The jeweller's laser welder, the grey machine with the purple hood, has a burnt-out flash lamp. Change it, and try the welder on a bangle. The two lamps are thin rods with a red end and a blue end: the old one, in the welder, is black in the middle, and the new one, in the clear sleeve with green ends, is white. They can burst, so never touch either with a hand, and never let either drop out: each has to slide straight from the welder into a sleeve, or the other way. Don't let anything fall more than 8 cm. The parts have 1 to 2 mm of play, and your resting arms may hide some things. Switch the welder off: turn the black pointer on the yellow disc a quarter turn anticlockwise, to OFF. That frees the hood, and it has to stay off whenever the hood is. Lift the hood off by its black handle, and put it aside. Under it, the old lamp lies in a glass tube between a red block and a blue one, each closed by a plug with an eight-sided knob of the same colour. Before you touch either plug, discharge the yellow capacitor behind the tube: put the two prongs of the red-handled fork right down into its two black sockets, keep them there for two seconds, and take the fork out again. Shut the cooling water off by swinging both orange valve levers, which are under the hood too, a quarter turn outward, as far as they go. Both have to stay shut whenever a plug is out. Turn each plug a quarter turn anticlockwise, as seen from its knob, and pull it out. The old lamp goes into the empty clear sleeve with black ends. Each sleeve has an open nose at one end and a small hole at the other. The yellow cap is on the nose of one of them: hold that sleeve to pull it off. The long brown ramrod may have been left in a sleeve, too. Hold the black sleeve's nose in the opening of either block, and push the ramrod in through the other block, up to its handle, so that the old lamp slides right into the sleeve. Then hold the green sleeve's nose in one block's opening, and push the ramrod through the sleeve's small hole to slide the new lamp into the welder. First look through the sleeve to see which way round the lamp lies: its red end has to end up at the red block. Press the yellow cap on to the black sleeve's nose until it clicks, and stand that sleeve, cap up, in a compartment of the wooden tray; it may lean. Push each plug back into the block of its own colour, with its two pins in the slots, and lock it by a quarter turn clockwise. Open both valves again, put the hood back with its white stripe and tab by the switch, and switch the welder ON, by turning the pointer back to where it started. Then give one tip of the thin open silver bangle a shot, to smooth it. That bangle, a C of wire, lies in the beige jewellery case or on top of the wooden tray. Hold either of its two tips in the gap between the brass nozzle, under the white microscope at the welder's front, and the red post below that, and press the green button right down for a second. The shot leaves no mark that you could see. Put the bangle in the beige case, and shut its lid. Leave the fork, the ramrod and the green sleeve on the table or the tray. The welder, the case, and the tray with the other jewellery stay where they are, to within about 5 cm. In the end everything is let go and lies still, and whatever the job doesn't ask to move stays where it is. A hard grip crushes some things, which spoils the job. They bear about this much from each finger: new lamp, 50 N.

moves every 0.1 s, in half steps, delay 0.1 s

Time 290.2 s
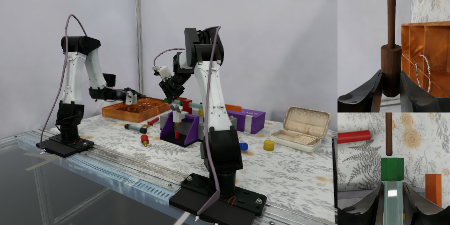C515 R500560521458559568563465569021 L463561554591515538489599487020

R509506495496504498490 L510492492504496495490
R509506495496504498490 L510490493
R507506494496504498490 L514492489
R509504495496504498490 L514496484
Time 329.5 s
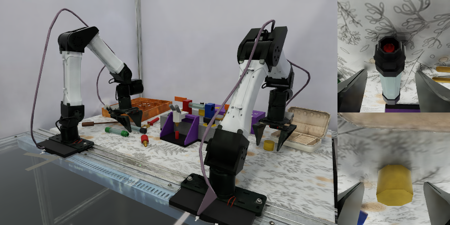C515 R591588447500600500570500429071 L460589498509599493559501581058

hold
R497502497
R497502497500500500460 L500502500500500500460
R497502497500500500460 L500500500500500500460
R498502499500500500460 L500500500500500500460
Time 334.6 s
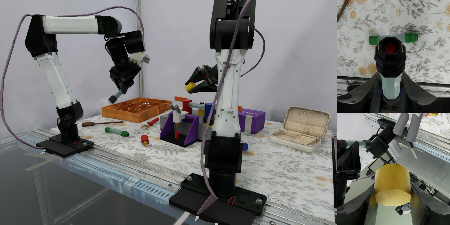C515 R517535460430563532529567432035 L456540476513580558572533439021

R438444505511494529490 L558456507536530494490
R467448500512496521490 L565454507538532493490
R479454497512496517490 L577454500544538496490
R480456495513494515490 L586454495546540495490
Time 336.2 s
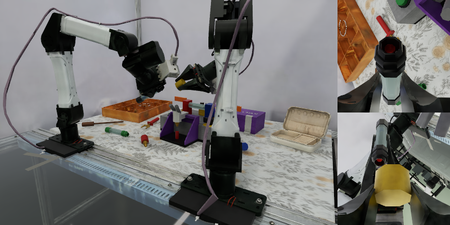C515 R509533462424557531522569431035 L485542469543555571521571433021

R483462490513492510490 L530484502516506490490
R483462490513492510490 L530484502516504490490
R483462490513492510490 L525480503514502489490
R483462490513494510490 L521474503510500487490
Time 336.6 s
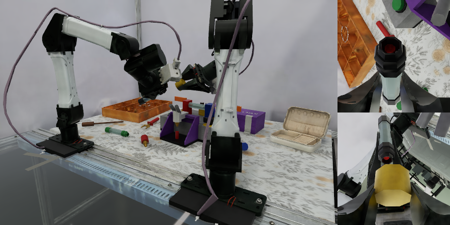C515 R509533462424557531522569431035 L487544469544555571516573434021

R483462490513494510490 L516472503508498486490
R484464491513494510490 L514468504509498484490
R484468493511494509490 L514470504509498484490
R485472493509494509490 L514470504509498484490
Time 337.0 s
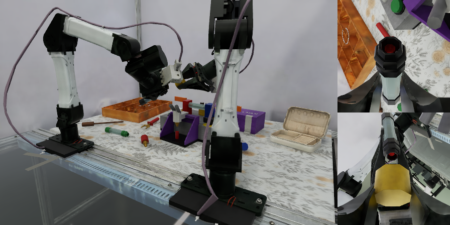C515 R509531462423556532522570432035 L487545468545554571515574434021

R485474493509494509490 L513470506509496484490
R487474494509494509490 L513470506509496484490
R487474494509494509490 L510470507509496484490
R485472493509494509490 L510470507509496484490
R485474493509494509490 L510470507509496484490
R485474493509494509490 L510470507509496484490
R485474493509494509490 L511470505508496486490
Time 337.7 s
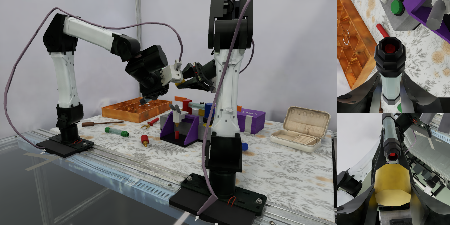C515 R509531461423555532522570432035 L488544468545554571515574435021

R485474493509494509490 L511472505507496485490
R485474493509494509490 L506476505505498489490
R489476495509496509490 L506480505504498491490
R493480497508496506490 L505480502503498493490
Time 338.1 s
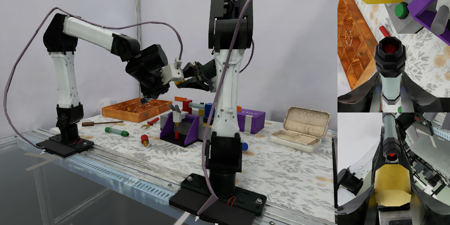C515 R509530461422553532521571433035 L489543469546551573517575436021

R495488498505498502490 L503482503503498493490
R497496501 L503482503503498493490
L503482503503498493490
L503482503503498493490
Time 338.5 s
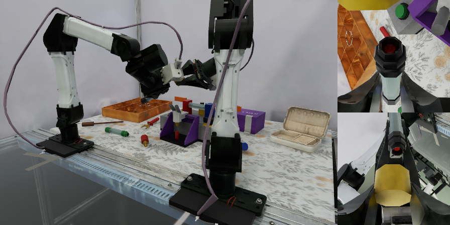C515 R508528461421551533520573435035 L489543469546551573517575436021

L503482503503498493490
L503484503503498493490
L504486502
L502488501
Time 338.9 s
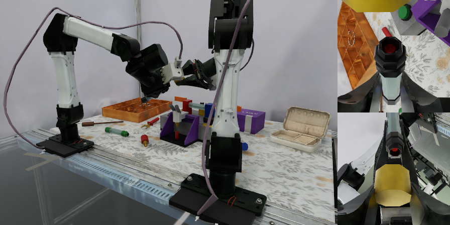C515 R508528461421551533520573435035 L489542469546549574519576438021

L501490498
L501492498
L501492498
L500492500
L500492500
L500492500
L500492500
L500492500
L500492500
L500492500
L500492500
L500492500
L500494500
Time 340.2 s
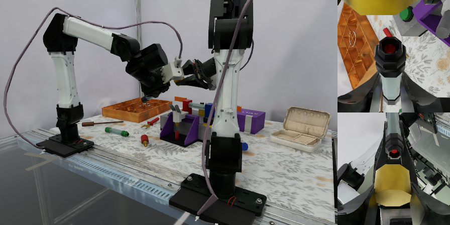C515 R508528461421551533520573435035 L489542469547548574520576438021

L502494501
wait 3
R491504500
R484508502503500499490
R484508502
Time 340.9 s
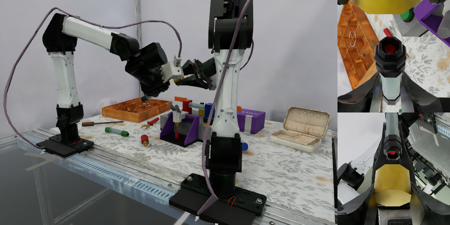C515 R507528461420551533521574436035 L489541469547548574520576438021

R484512502
R488514501498504499490
R488518501498506499490
R487520501498506499490
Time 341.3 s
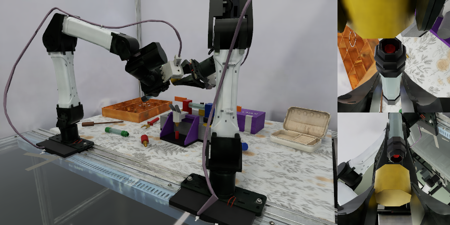C515 R505528462420550533522576438035 L489541469547548574520576438021

R486518502498506499490
R487518505499506497490
R491516505497506497490
R498518504495508496490
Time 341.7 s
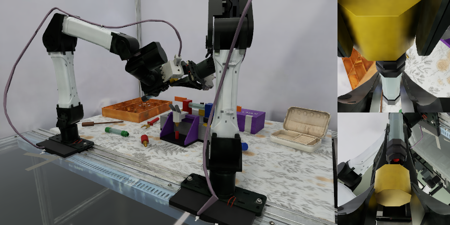C515 R502529462419548534521577440035 L489541469547548574520576438021

R504516502495508496490
R506518501495508496490
R506518501494506495490
R506520501494506495490
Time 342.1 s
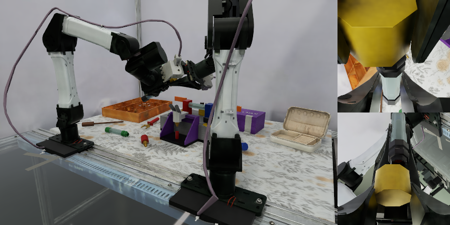C515 R501528462419548535520577440035 L489541469547548574521576438021

R506518501494506495490
R506518501494506495490
R506518501494506495490
R506520501494506495490
R506520501494506495490
R506518501494506495490
R506516501495504496490
R506516501495504496490
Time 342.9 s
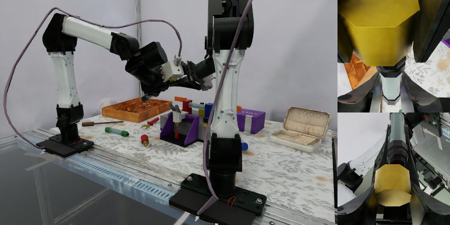C515 R501529462420548535520577439035 L489541469547548574521576438021

R506516501495504496490
R506516501495504496490
R506516501495504496490
R506516501495504496490
